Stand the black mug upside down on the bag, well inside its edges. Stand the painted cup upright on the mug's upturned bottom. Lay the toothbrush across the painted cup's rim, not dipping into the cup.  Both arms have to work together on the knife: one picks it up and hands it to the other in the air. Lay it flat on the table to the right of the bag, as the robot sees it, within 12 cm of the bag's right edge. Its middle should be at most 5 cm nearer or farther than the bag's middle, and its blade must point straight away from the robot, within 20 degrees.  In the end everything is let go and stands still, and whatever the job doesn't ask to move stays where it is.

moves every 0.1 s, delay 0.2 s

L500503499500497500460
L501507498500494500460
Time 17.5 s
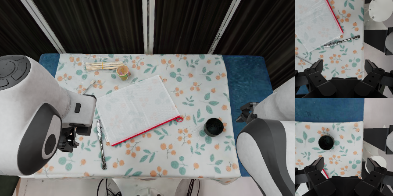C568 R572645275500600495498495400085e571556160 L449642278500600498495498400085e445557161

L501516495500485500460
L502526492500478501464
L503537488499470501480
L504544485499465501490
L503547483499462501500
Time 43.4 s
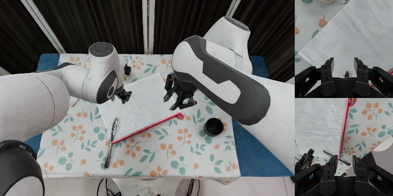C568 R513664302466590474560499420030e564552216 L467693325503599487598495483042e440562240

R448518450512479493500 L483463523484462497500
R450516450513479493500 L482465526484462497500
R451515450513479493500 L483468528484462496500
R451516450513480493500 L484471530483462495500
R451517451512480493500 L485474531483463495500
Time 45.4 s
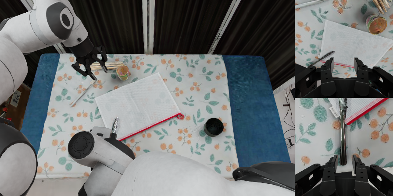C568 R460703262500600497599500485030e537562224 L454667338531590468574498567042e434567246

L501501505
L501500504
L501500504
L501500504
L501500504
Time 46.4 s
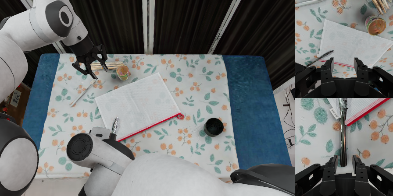C568 R460704262501600499599499485030e536563224 L454667340532589467573499568042e433569248

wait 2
R501501500
R501502500
R500505501502500500500
R500508502
R500513502502501500500
R500517501
R500515500501501500500
R499515500
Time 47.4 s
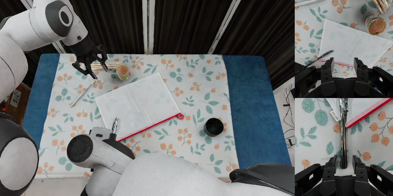C568 R460706263501600502599500484030e535563224 L454667340532589467573499569042e433569248

R499513500
R499511499
R499510500
R499510500
R498510500
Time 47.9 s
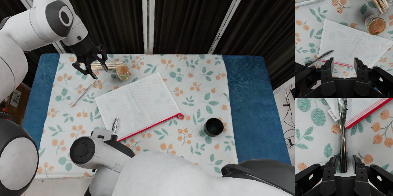C568 R460709263501600503599500484030e533565226 L454667340532589467573499568042e433569248

R498510500
R498509500
R498508500
R498506500
R497505501
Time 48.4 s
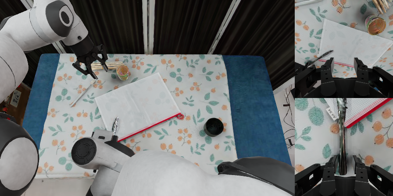C568 R460711263501600503599500484030e532566226 L454667340532589467573499568042e433569248

R497504501
R497503501
R497503501
R497503501
R497503501
R497503501
R497503501
R498503501
R499503501
hold
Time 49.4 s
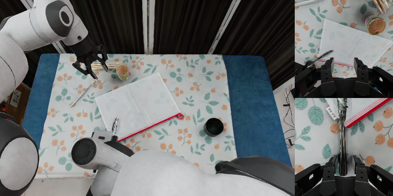C568 R460712263501600503599500484030e532566227 L454667340532589467573499568042e433569248

hold
hold
hold
hold
R500499500500500500469
R500499500500500500469
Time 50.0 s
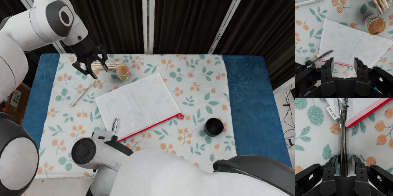C568 R460712263501600502599500484030e531567227 L454667340532589467573499568042e433569248

R500499500500500499471
R502500499500500499482
R502500499500500499482
R502500499500500499482
R502500499
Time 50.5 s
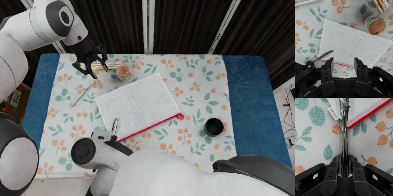C568 R459712263500600503599500484018e531567227 L454667340532589467573499568042e433569248

R502500499
R502500499
R502500499
R502500499
R502500499
R502500499
R502500499
R502499499
R502498499
R502493499
R502489499
R502480499498500499490
R502471499
R502465498497500500490
R503461497496500501490
R505465496496500501490
R507471496496500500490
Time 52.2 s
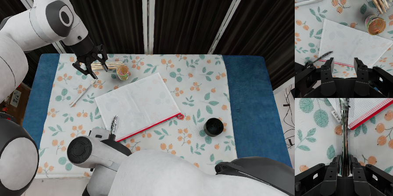C568 R458708264501600503599500483018e532565226 L454667340532589467573499568042e433569248

R508479495497500500490
R508485493497499500490
R507489493496499500490
R508490492496499500490
R508490493496499500490
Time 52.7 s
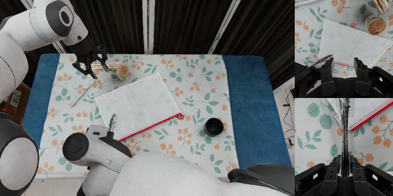C568 R458703265501600503599500483018e535563224 L454667340532589467573499568042e433569248

R507490493497500501490
R507490493497500501490
R507490493497500501490
R507490493497500501490
R507490493497500501490
R507490494
R507491496
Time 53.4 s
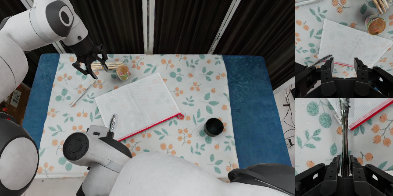C568 R458702264501600501599500483018e536563224 L454667340532589467573499568042e433569248

R505494498
R503497498
R502499498
R501500498
hold
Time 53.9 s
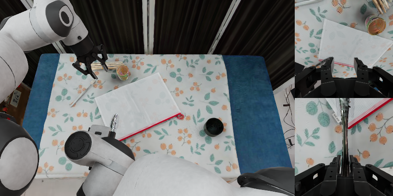C568 R460700264500600501599500483018e538561222 L454667340532589467573499568042e433569248

hold
hold
hold
R502495501499497500490
R503491502499495500490
R510481507500489500490
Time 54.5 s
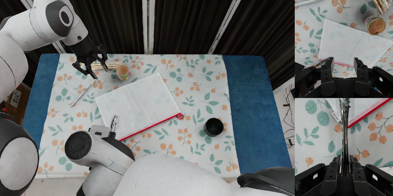C568 R460700263500600499599500485018e539561222 L454667340532589467573499568042e433569248

R516473512500485500490
R527467520501479500490
R537464526501475500490
R546468531501472500490 L500499500
R551473533501471500490 L501499499
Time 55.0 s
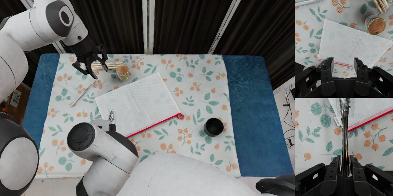C568 R465692268501600499600499505018e544558220 L454667340532589467573499568042e433569248

R552480534501470500490 L508498495499498499500
R552485534501470500490 L514497490498497498500
R552488534501470500490 L528494480497494496500
R552489535500470501490 L539492470496492494500
R551488536500470501490 L547488459495491494500
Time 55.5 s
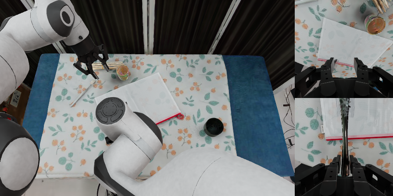C568 R485684282501600499590500544018e553554215 L457667340534588467571498570042e434568248

R551487537501470500490 L550485452495490494500
R547486535501472500490 L551484449496489495500
R544486532501474500490 L550486448496488495500
R535488526501479500490 L547495449496488496500
R528489523501482500490 L544504451497488497500
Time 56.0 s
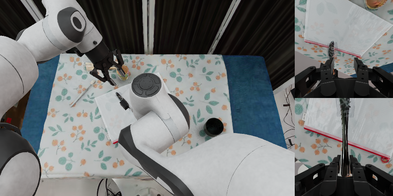C568 R504680296501600499567500575018e558552214 L477663329547580464563498578042e437564243

R517491516500488500490 L537515457498490498500
R509493512500492500490 L531522462498492499500
R503495509500496500490 L523525468499494500500
R499496507 L518525473500496500500
R499497506 L514522478501497501500
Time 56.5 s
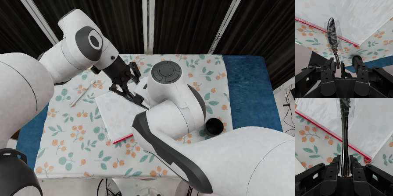C568 R512677300501600499553500585018e560552213 L493668318555576465555499583042e442560237

R499497506 L512520481502498501500
R499497506 L509516484
R499497506 L508513486
R498497507 L505510488
R496496508 L503509489
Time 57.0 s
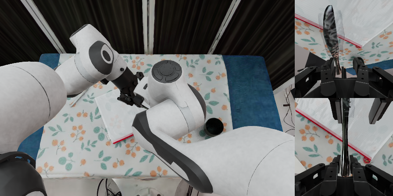C568 R513677300501600498553501585018e560552213 L498674314555576465554500584042e443560237

R495496508 L502509489
R494496508 L502509489
R494496508 L502508489
R494496508 L502508489
R494496508 L502508489
R494496508 L502508489
R494496507 L502508488
R495497507 L502508488
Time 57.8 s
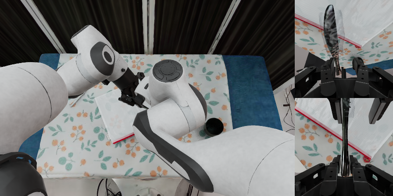C568 R513677301501600498553501585018e561552213 L498675314555577466553499585042e443560237

R495498505 L502508487
R496500503 L502508487
R497502500 L502508487
R499505498 L502507489
R500506497 L501505490
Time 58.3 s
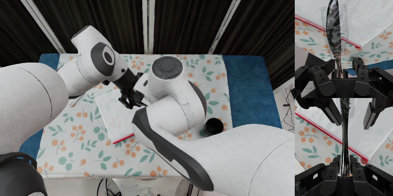C568 R512675303500600500553500585018e561552213 L499676313555577466553499585042e444560237

R501506498 L500502493
R501506498 L499501494
R502506498 L499500495
R502506498 L499500495
R502507497 L499500495
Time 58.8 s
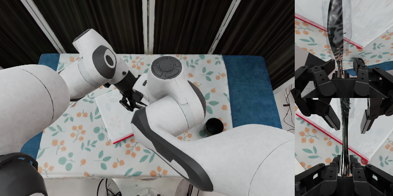C568 R511675303500600500553500585018e560552213 L499677312555576466553500585042e444560237

R502507497 L499500496
R502507497 L499499496
R503507497 L499499496
R503507497 L499499496
R503507497 L499499496
R503507497 L499499496
R503507497 L499499495
R503507497 L498498496
R502507497 L497497496
R501506497 L497496497
R500504498 L497496498
R500502499 L497496498
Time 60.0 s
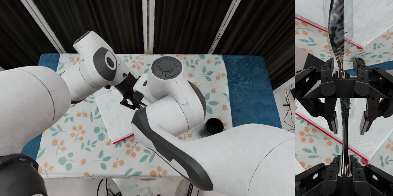C568 R512676302500600499553500585018e560552213 L500677311555576466553499585042e444560237

L497497498
L497497498
L497497498
L497496497
L496496497
L495496496
L495496495
L494496495
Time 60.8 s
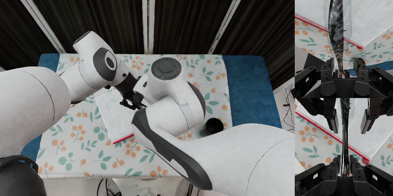C568 R512677302501600499553500585018e560552214 L499677311555577467553499585042e444559236

L494496495
L494496496
L494497497
L494497498
L495497499
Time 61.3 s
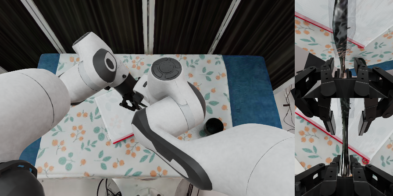C568 R512677302500600499553500585018e560552214 L499677310555577467553499585042e444559235

L495497499
L495497500
L495497499
L495497499
L495497499
L495498499
L495498499
L495498500
L496498500
L496498500
L497498499
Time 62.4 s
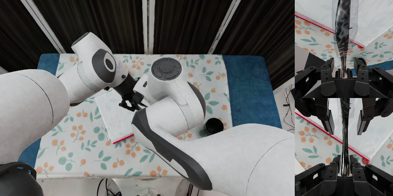C568 R512677302500600499553500585018e560552214 L498676309555577467553498585042e444558234

L497498499
L497498499
L498498499
L498498499
L498499499
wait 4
L500499500499500500460
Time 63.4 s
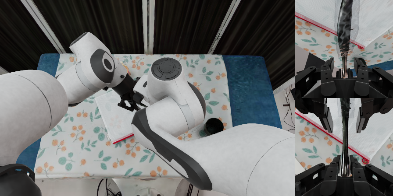C568 R512677302500600499553500585018e560552214 L498676309555577468553498585042e444558234

L500499500499500500460
L500499500499500500460
L500499500499500500476
L501499499499500500484
L501499499499500500484
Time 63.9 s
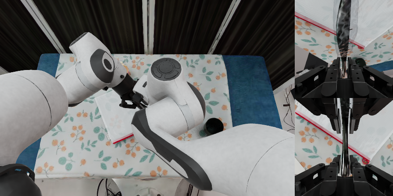C568 R512677302501600499553500585018e560552214 L498676310555577468553498585016e444558234

L501499499499500500484
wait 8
R501500501500500500527
R501500501500500500527
R501500501500500500527
R501500501500500500518 L500500502
R500500500500500500505 L499501506
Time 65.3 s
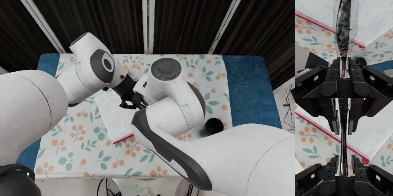C568 R512677302500600499553500585040e560552214 L498676308555576465553500585016e444558234

L499501506
L499501506
L499501506
L499501504
L499501502
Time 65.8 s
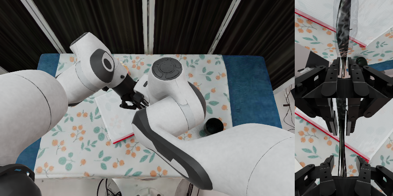C568 R512677302500600500553500585045e560552214 L498676309555576467553499585016e444558234

L499501501
L500501501
R499499499 L500501501
R500498499
R502492498
R504486497
R513475495 L504503501500502500490
R523465494 L508504502500504500490
R540462494 L521508505500510500490
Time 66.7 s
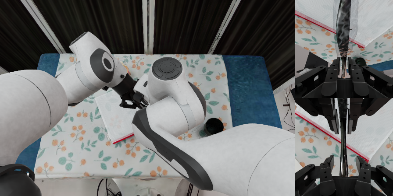C568 R512675302500600500553500585045e561551212 L498676309555577467553499585016e444558234

R553463496 L535513508500515500490
R565474499 L553520512500523500490
R572485500 L566526516498528500490
R574496502 L574530520497531500490
R574503504498498501500 L577532523496532500490
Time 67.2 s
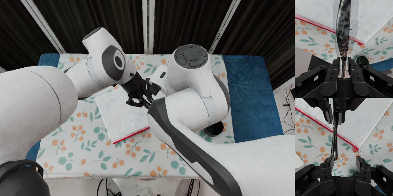C568 R533664306501600501554498584045e566550204 L511677311546579459569497572016e449564242

R573508507498498501500 L575534525496532500490
R573509510 L572535526496531500490
R574512513 L566540526497530500490
R575515516 L561545526497529501490
R575519519 L549553523497527501490
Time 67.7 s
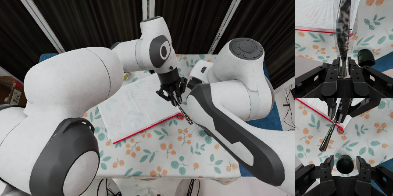C568 R559666309500600500555500584045e570549204 L536683316528579445590498544016e459582258

R576521521 L540559521498526501490
R575521524499497500500 L526560517498520500490
R575520526499497500500 L515558514499515500490
R569518526 L505547511499510499490
R563516525 L499536509500507499490
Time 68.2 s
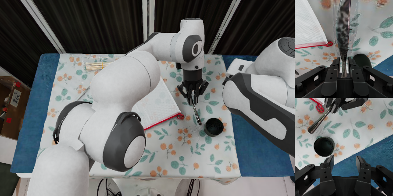C568 R588671314500600501554499584045e574551210 L551698320511578438598500518016e475608268

R549513522 L496524507500505500490
R538510519 L495517505500504500490
R523508516 L496513502500504501490
R513506513499499503500 L497512500500504501490
R505505510500499503500 L498513499500505501490
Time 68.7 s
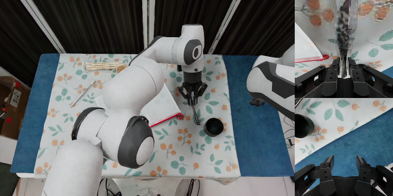C568 R608674319503600500553498585045e576553219 L551704323511577438599499516016e479619270

R501504508500499504500 L498514498500505501490
R499503506500499504500 L498515498500504501490
R499503506500499504500 L497515498500504501490
R499503505500499504500 L497515499500504501490
R499503505499499504500 L497515499500504501490
